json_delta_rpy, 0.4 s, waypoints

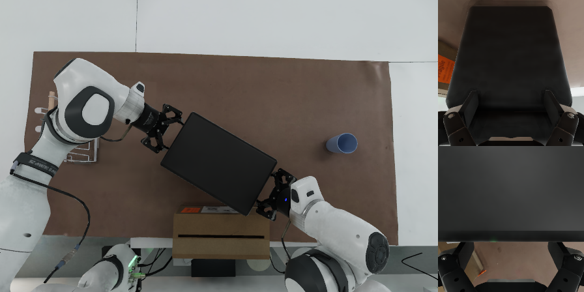R 367 -153 203, 25 43 -87, 87 -49 0, 88. L 518 120 202, -34 -60 -72, 87 -49 0, 88. Camera 434 -13 878, 9 0 -100, 2 -100 0

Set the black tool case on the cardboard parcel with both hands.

{"right": {"position": {"x": 6.7, "y": 16.1, "z": 27.8}, "rotation": {"roll": 2.1, "pitch": -2.2, "yaw": -0.3}}, "left": {"position": {"x": -14.5, "y": -20.6, "z": 25.0}, "rotation": {"roll": -2.2, "pitch": 1.2, "yaw": -1.1}, "grip": 0.99}}
